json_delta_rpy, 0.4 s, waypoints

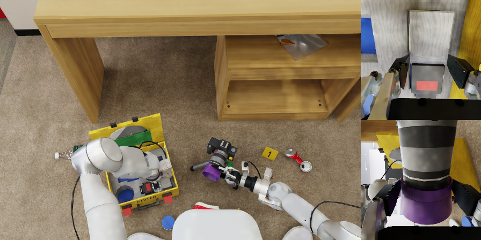R 459 -75 232, 42 89 -16, -7 -15 -99, 71. L 435 177 88, 2 -4 -100, -96 -28 0, 56. Camera -8 50 1581, 47 1 -88, 0 -100 -1

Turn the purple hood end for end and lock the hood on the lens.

{"right": {"position": {"x": -0.6, "y": -3.0, "z": 0.9}, "rotation": {"roll": -16.2, "pitch": 6.6, "yaw": -1.0}, "grip": 0.50}, "left": {"position": {"x": 0.1, "y": 0.0, "z": -0.1}, "rotation": {"roll": -0.1, "pitch": 0.3, "yaw": -0.2}, "grip": 0.34}}
